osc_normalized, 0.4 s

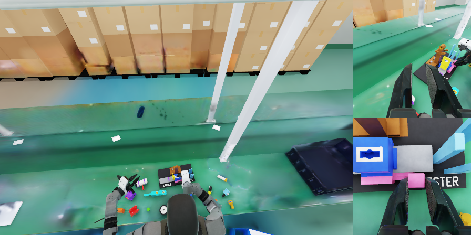R 300 -47 32, 55 2 -84, 7 -100 2, 20. L 283 254 234, 74 -63 -23, -65 -76 0, 17. Camera -47 25 1129, 66 -4 -75, -7 -100 -1

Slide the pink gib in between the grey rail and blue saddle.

[0.007, -0.016, 0.002, -0.012, -0.008, -0.014, 1.00, 0.000, 0.000, 0.000, 0.000, 0.000, 0.000, 0.59]
